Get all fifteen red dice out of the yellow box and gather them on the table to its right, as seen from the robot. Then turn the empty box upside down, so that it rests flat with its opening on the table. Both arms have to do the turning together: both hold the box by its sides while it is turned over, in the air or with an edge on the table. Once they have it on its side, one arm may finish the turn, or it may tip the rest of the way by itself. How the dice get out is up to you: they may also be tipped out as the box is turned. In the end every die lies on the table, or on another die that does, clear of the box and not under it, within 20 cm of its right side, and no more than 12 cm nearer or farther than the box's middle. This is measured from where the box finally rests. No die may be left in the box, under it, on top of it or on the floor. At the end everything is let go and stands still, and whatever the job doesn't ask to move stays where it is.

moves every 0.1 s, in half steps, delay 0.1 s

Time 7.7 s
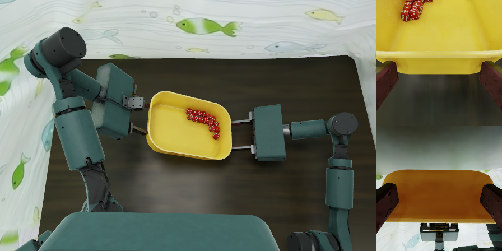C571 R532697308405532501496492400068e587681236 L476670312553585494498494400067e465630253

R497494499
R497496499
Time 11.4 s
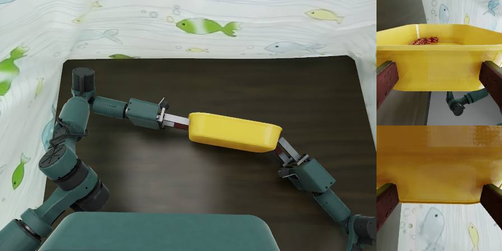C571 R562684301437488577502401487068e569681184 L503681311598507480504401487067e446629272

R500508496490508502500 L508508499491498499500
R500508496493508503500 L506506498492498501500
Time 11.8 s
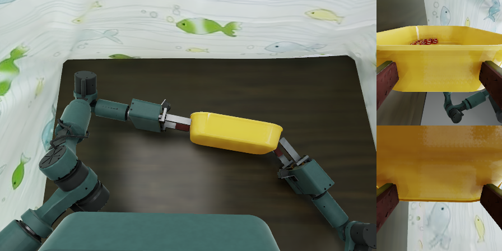C571 R563686301442493581503400493068e565679182 L504683311598506481505400493067e446630272

R497506497492502501500 L504506498494498500500
R497506497492502501500 L504504498494498500500
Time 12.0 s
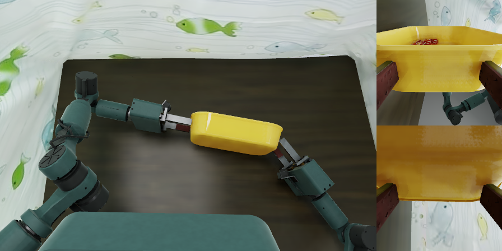C571 R563687300443495582503400496068e564678181 L504684311598506481506400496067e446631272

R497504497494502502500 L504504498494500500500
R497504497494500502500 L504504498494500500500e494498507
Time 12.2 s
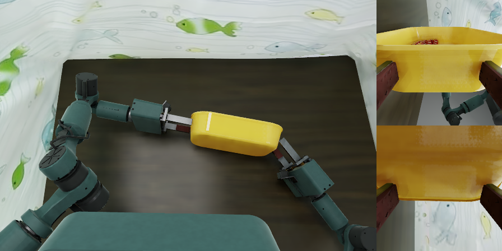C571 R563687300445497583504400498068e564678180 L505684311598507482506400498067e446631272

R497502497
R495502498494498500500 L501500497491500499500
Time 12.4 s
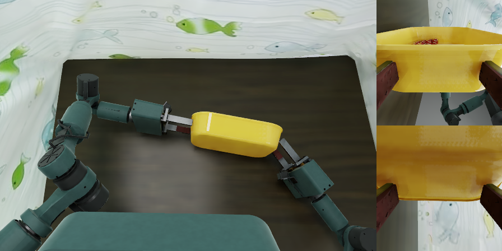C571 R564688300445498583504400500068e563678180 L505685311598506482506400500067e445631273

R495502498488498503500 L501502497487498501500
R497502497490498502500 L501502497490498502500
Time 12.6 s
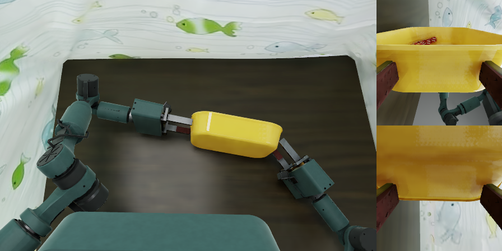C571 R563688300444501583504400504068e563677179 L505685311598506482507400505067e445631273

R497500497488498503500 L501500497487500501500
R495498498483498505500 L501498497484500503500
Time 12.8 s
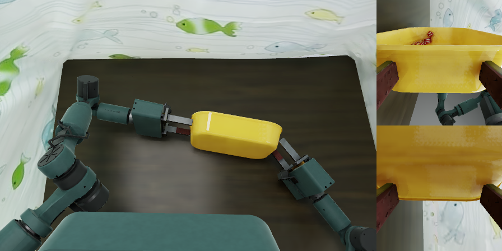C571 R564688300444504583505400509068e564677179 L505685311598506482508401509067e445630273

R495500498482498503500 L501498497484498503500
R497500497482498503500 L503498497484498503500
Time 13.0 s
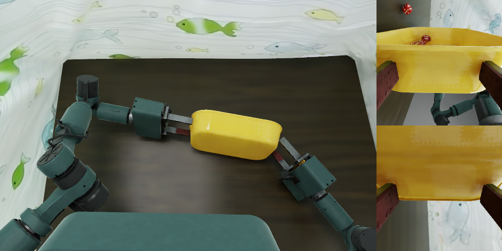C571 R563688300444509582507401515068e564677179 L505685311598506483509402516067e445630273

R497498497482498503500 L503498497482498503500
R495500498484498503500 L503498497482500503500
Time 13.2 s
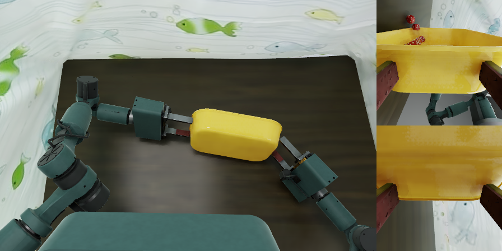C571 R564688299444514581508403523068e564677179 L505685311598506483510403522067e446629273

R495502498482498503500 L501500497481500501500
R496502495480498504500 L500502496481498501500
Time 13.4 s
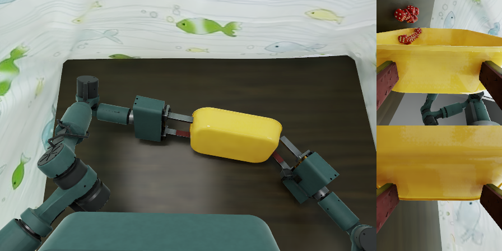C571 R564688299443519580509405529068e564678180 L505685310598506483511405529067e446629273

R496502495480498504500 L500502496480498504500
R497502497478498505500 L502500495476498504500
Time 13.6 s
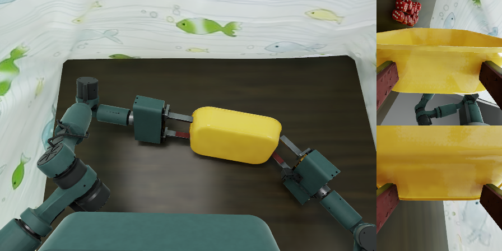C571 R564688299443524579511407536067e564678181 L505685310598506483512407536067e446629273

R497502497486498504500 L503500497486500502500
R495500498
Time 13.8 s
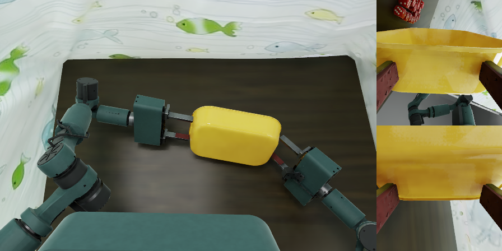C571 R564688299442528577512410542067e565679182 L505685310598506484512410542067e446629273

R495500498
R496498500
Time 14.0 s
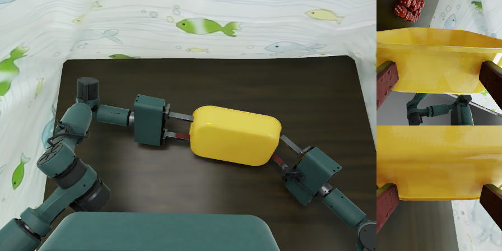C571 R564688299443528577512410542067e565679182 L505685310598506483512410542067e446629273

R496498500
R495500498
R495500498
R496500500
R496500500
R495498498
R495500498
R496500500
R494494502492498501500 L500496500492496501500
R493492503484496503500 L498494501483494505500
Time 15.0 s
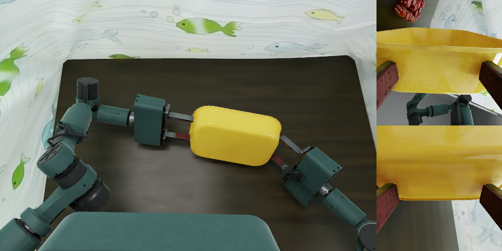C571 R563688298442530576512411545067e565679184 L505685310599506485512412545067e447628273

R490486508471496504500 L498488505472490510500
R490480513461496506500 L497486508462486512500
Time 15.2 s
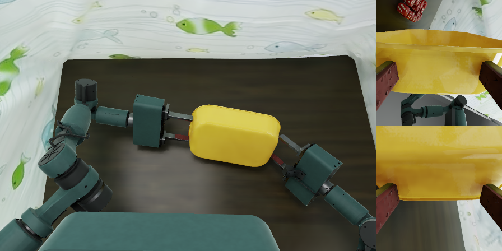C571 R563688299441537571514417555067e567681189 L504685310599508488514418555067e449626272

R491482515458494504500 L498486510461484514500
R489484515457494505500 L496488510460482519500
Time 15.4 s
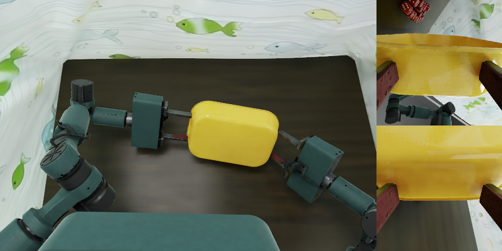C571 R562686301439547563514428568067e571684199 L503684311599512492514428568067e452622271

R481490523459494506500 L487494514462482523500
R475496528461494506500 L480498519465482526500
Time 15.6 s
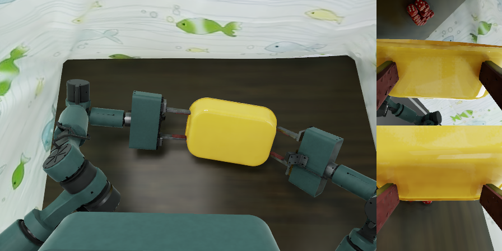C571 R561685303437555554515440579067e574685211 L502683313598520497514441579067e455618269

R463498531459494506500 L468504522466480532500
R456500534460494508500 L461506525465480536500
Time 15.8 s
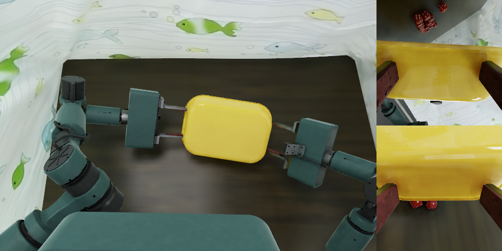C571 R557686306434562543515454588067e575683222 L498684315595532501514454588067e457613268

R452502531464492508500 L457504522469482535500
R449504528467494510500 L455506517471486534500
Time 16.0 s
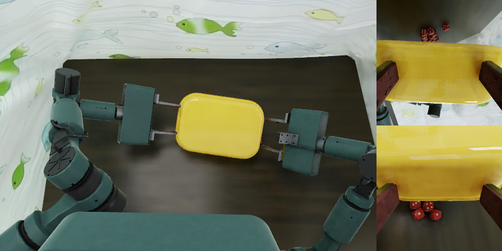C571 R553687309432565532514468594067e575681231 L493685318589545503513468594067e459609266

R446506521471494508500 L450510510474488531500
R442508516473494507500 L446512505477490527500
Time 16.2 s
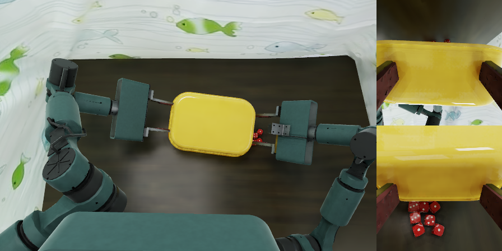C571 R547688311429567523512479597067e574679237 L487686319583556503511479597067e460607266

R436512512474494506500 L441518505477492527500
R431516512476496506500e496486526 L437520505479492526500
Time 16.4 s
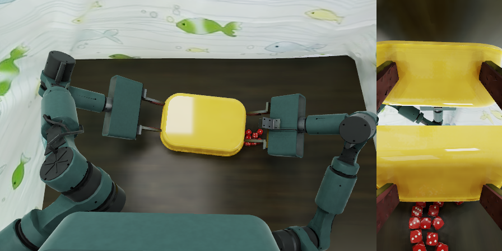C571 R541690313427567515510489599067e573677241 L480688320576565499510489599067e459606267

R433520511479496507500e500490520 L438522502481494523500
R435522510481496506500 L440526501483496520500
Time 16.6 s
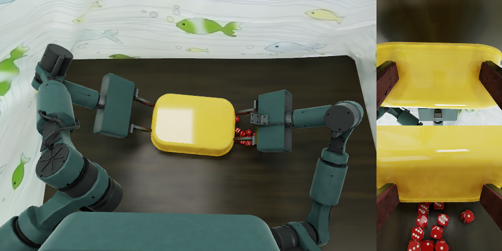C571 R534692314426567509509497600067e572675243 L473690320570571497509496600067e458606268

R445520508486498504500 L452526501487496516500
R455522506493498503500 L461524499490496513500
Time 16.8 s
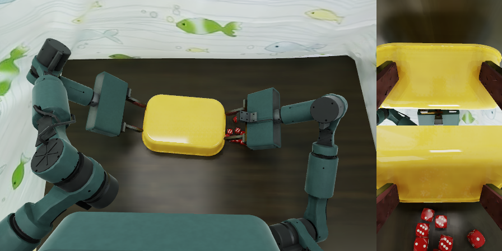C571 R528695315425566504508503600067e571674244 L467693320565576494508501600067e456606270

R466524501 L471526499495498509500
R474524500e508506492 L480528500498500505500
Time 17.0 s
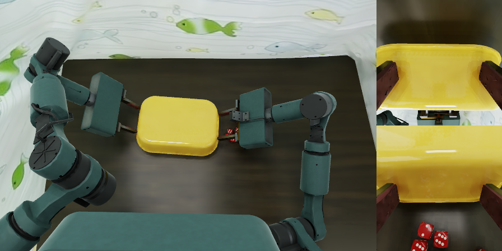C571 R524697316425566503507503600067e570674244 L464696320562578493507504600067e455607271

R480522500e514508492 L487526499
R485520500 L491522499499498503500
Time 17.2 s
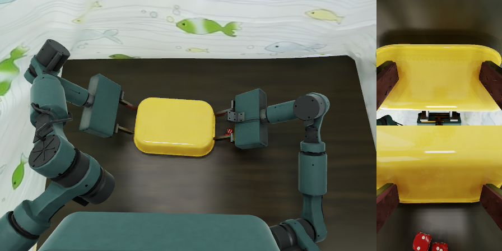C571 R522700316425566503507503600067e571674244 L462699320561579492507504600067e454608272

R491516499 L497518499
R497512499 L501514497
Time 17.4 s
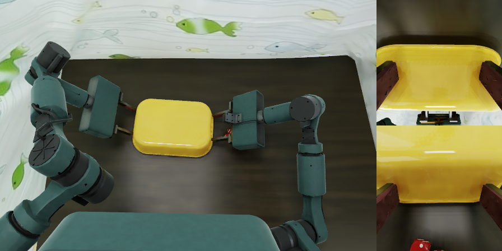C571 R522702316425566503507504600067e571675243 L461701320560580493507504600067e453609272

R497508499 L501508497
R498504501 L502506499
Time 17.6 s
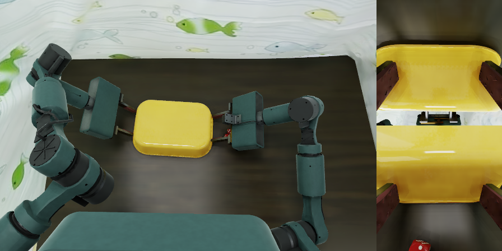C571 R522703316425566503507504600067e571675243 L461702320560580493507504600067e453610272

Re513504501
Re513504501
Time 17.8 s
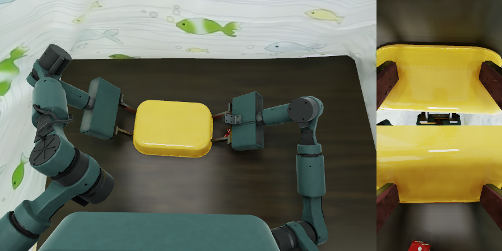C571 R522703316424565503507504600067e572675243 L461703320560580493507504600067e453610272

hold
hold
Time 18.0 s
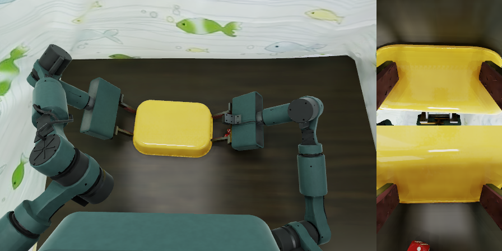C571 R522703316424565503507504600067e573675243 L461703320560580493507504600067e453610272

hold
R502500499 L500500500
R504498498 L496500500
R506500498 L493502499
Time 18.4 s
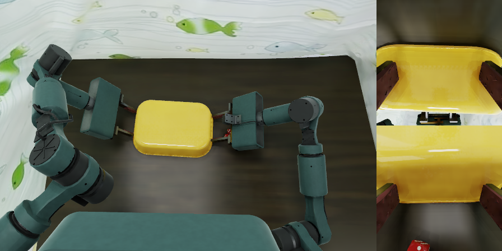C571 R522703316424565503507504600067e573676243 L461702320560579493507504600067e453610272

R508504499 L492504501
R508498499498502501519 L492496501500500500519
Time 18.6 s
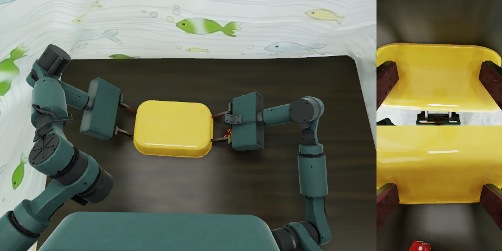C571 R522703316424565503508504600067e574676243 L461703320561579493506505600067e452610273

R508490499500504500519e516504497 L493490499500500500519
R518474497500506500507e520506496 L491478499500500500507
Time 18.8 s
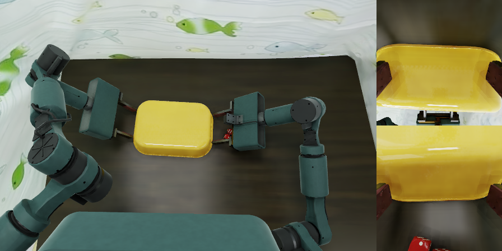C571 R523702315424565504509504600086e575676242 L460702320561579492506505600086e452610273

R530462494500506500500 L489466500
R548442486502508499500 L494454500
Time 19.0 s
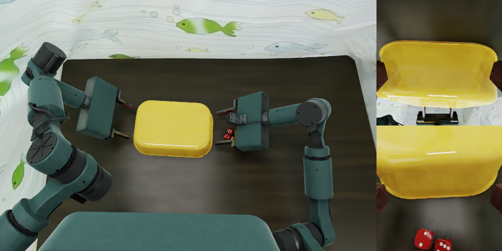C571 R526698315424565506511504599086e577677242 L459698320561579492506505600086e453608273

R561428481500510500500 L496444502
R575414473500512500500 L505438502
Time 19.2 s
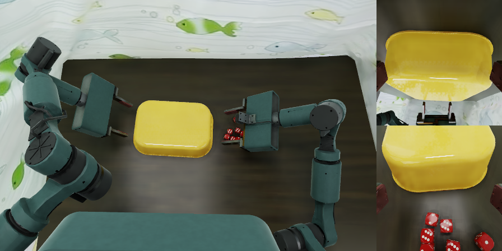C571 R533691312424565509515505599086e578677242 L459693320561579492507505600086e454606272

R587404465500512500500 L513434501
R588406467503510501500 L517436499
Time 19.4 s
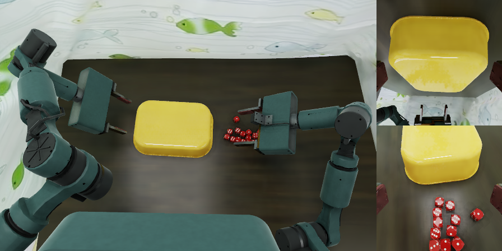C571 R542680309425565512520506598086e581677243 L460685320561579492507505600086e455603270

R587410465502508499500 L522440500
R565430475e546488533 L517456499
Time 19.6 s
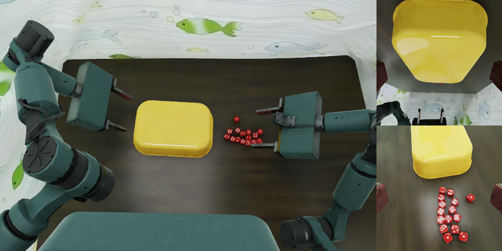C571 R552670305425565514524506597086e585676247 L462679320561579492507505600086e457600269

R545454483502502499500e546492522 L513470499
R522478491 L506484500
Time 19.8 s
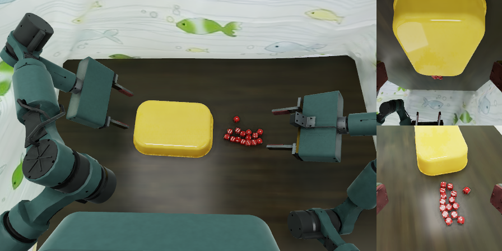C571 R557665303425565516525505597086e588675250 L464676320561579492507504600086e458598268

R504494498 L501496502
R500500500
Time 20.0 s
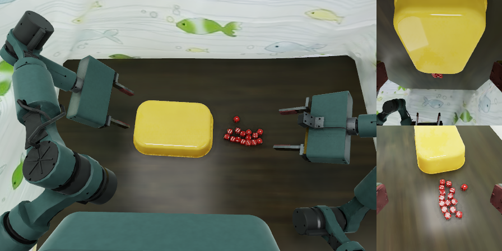C571 R558664303426565516525504597086e590674250 L464675320561579492507504600086e458598267

hold
hold
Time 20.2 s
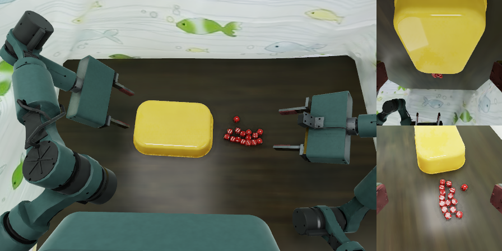C571 R558664303426565516525504597086e590674250 L464675320561579492507504600086e458598267

hold
hold
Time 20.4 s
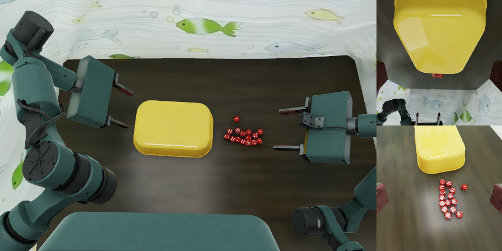C571 R558664303426565516525504597086e590674250 L464675320561579492507504600086e458598267

hold
hold
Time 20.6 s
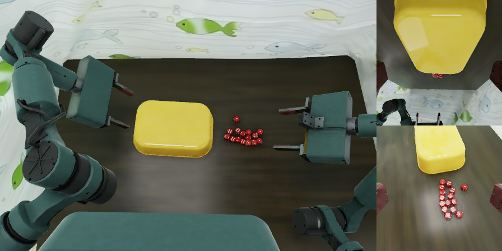C571 R558664303426565516525504597086e590674250 L464675320561579492507504600086e458598267

hold
hold
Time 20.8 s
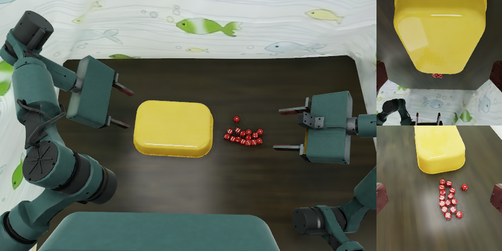C571 R558664303426565516525504597086e590674250 L464675320561579492507504600086e458598267

hold
hold
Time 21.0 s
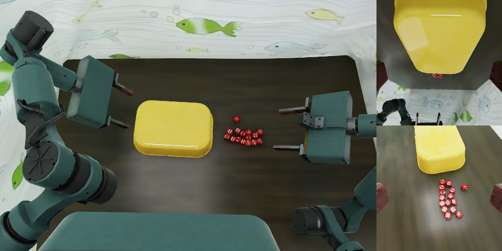C571 R558664303426565516525504597086e590674250 L464675320561579492507504600086e458598267

hold
hold
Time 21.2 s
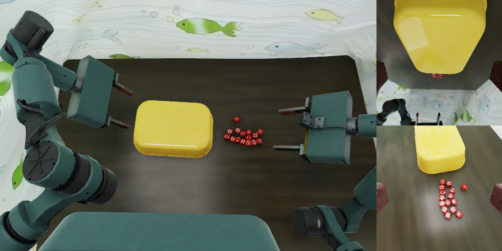C571 R558664303426565516525504597086e590674250 L464675320561579492507504600086e458598267

done
